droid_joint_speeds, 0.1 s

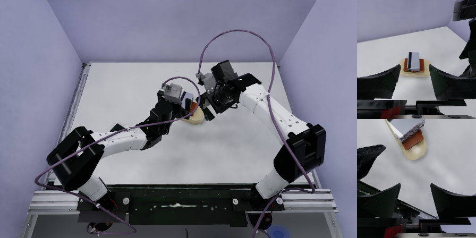R joints 25 96 86 -56 -5 -11, 329 -138 157, 33 26 -91, 61 -79 0, 85. L joints -46 94 48 36 -23 -8, 374 2 171, 91 -39 -15, -38 -92 7, 81. Camera -111 11 849, 50 0 -86, 0 -100 0

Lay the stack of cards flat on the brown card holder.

[0.00, 0.00, 0.00, 0.00, 0.00, 0.00, 0.00, 0.00, -0.01, -0.03, 0.04, 0.00, 0.01, 0.05]
